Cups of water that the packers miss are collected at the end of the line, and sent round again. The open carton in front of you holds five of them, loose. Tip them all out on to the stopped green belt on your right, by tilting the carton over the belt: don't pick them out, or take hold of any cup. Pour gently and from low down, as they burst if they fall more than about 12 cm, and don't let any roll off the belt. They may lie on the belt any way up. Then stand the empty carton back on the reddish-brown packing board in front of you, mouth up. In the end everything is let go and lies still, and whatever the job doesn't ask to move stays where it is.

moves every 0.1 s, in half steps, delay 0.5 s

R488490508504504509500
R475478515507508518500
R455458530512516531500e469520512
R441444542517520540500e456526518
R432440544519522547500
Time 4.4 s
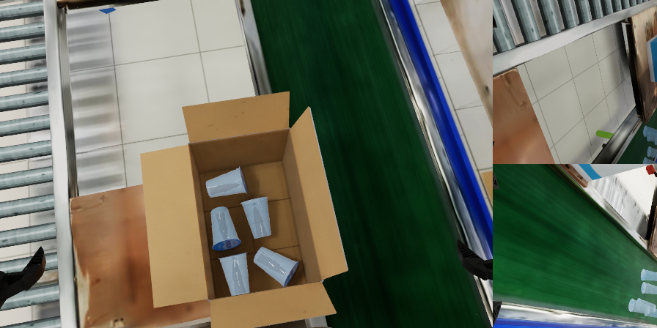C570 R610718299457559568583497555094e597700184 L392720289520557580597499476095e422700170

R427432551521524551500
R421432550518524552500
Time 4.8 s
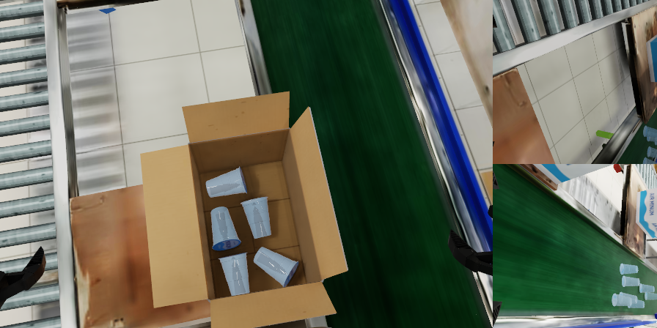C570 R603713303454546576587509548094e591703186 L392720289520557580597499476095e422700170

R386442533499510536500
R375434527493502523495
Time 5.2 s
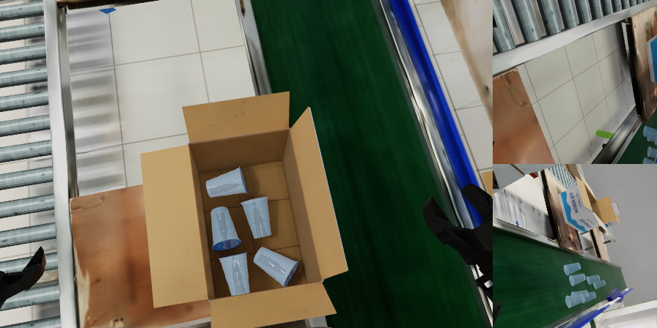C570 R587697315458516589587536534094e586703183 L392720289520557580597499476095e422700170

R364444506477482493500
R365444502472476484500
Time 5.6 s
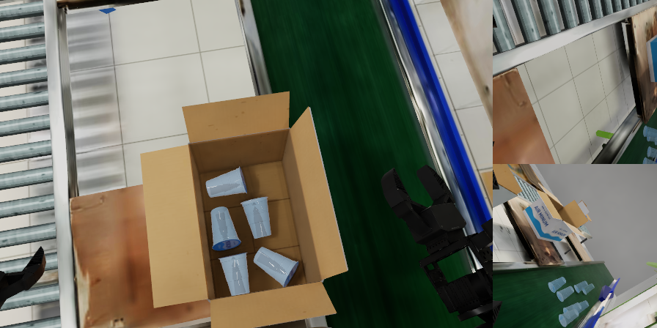C570 R565686321463510592579556525093e586706188 L392720289520557580597499476095e422700170

R340466485454462465500e542390796
R343480480455462461500e513348767
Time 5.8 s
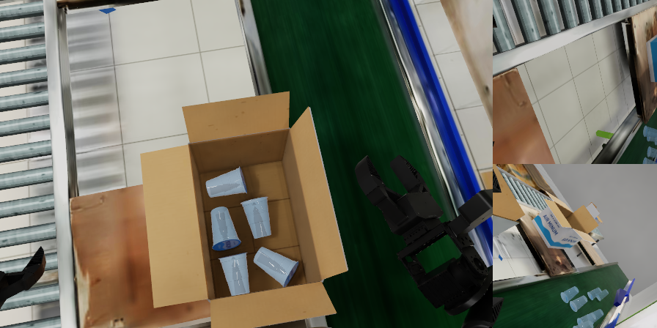C570 R552681323459518590577559523090e591709199 L392720289520557580597499476095e422700170

R350488477457466461500e497308726
R363512471463474462500e467316671
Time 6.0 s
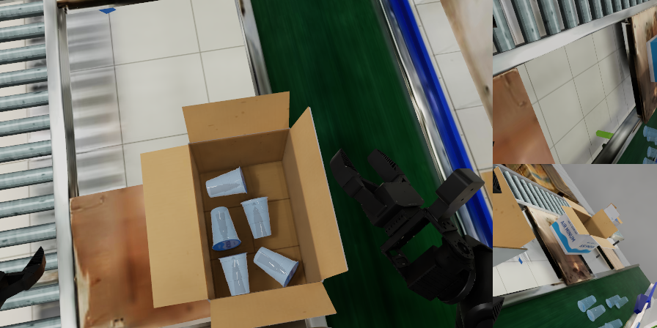C570 R540676323454527585578559523089e597710218 L392720289520557580597499476095e422700170

R372530469466480463500e428342629
R392558461478488467500
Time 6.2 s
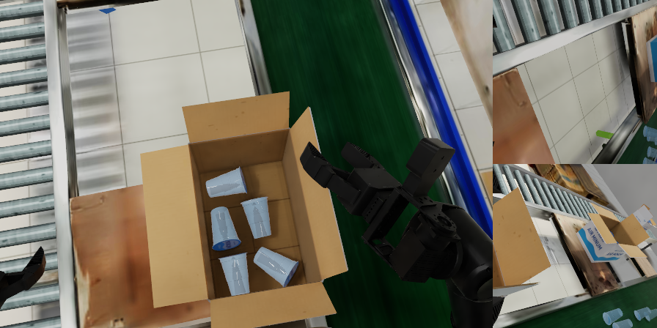C570 R526672322448542574579556524089e603704243 L392720289520557580597499476095e422700170

R409578454485498473500
R430602442490504480500e430478525
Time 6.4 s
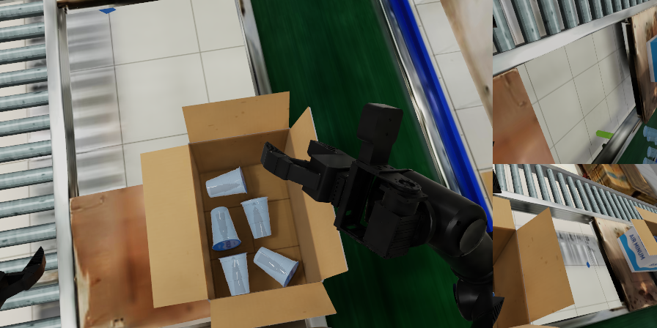C570 R510670319444559558582551526089e604690268 L392720289520557580597499476095e422700170

R446610443499508484500
R457608441499508485500
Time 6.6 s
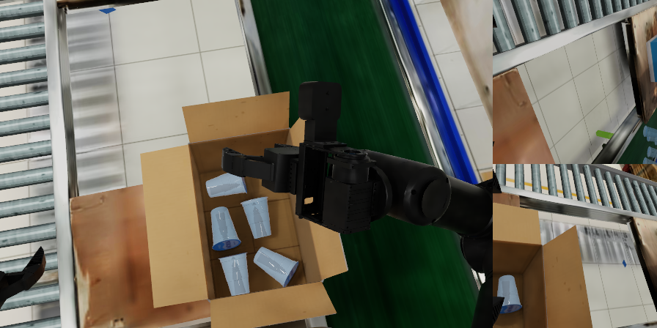C570 R496672315448573544585545526089e599673284 L392720289520557580597499476095e422700170

R460600441499506485500e435498508
R475574462500506490500e450490507
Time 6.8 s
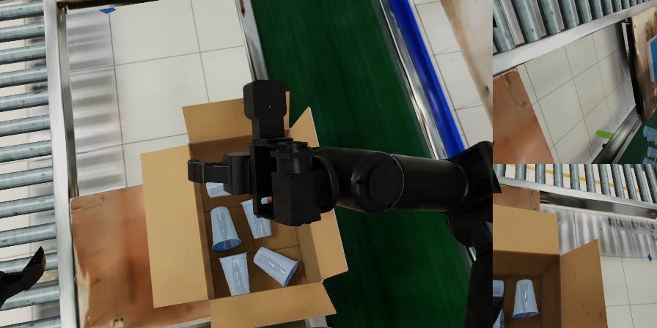C570 R485678311455581537589538526089e590665291 L392720289520557580597499476095e422700170

R483552474500504492500
R492524490
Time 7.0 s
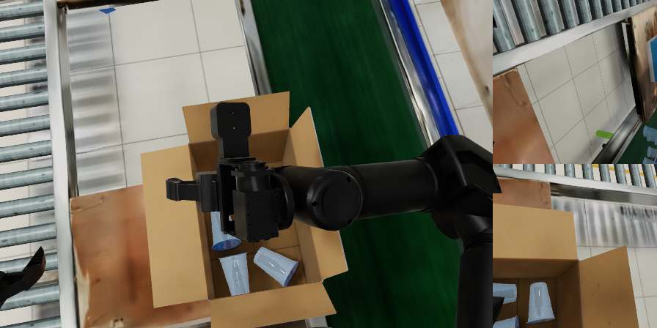C570 R478689306461585537592532522089e583663293 L392720289520557580597499476095e422700170

R497508495
hold
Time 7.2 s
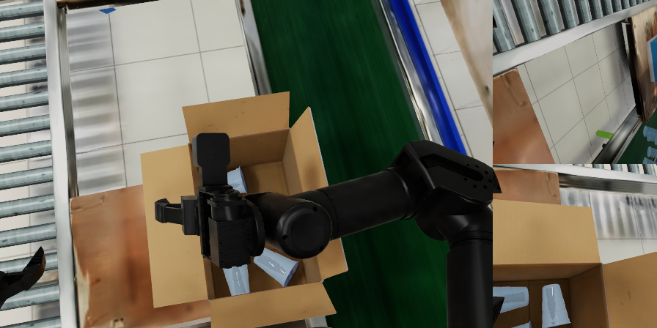C570 R474699300466587537594528519089e576664294 L392720289520557580597499476095e422700170

hold
hold
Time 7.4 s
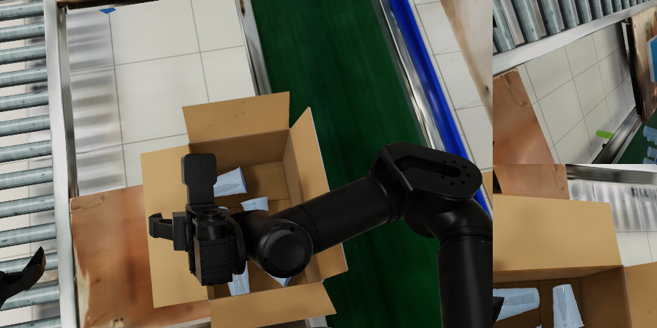C570 R471706297470588538595525517089e571664295 L392720289520557580597499476095e422700170

R502510500
R502520500
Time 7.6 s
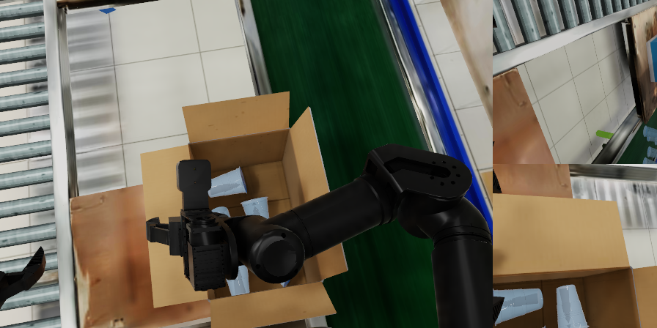C570 R470708296471588538596524517089e569664294 L392720289520557580597499476095e422700170

R506538503501498496500e503482507
R507548505e500476508
R510552510503500494494
R511556508501500494494
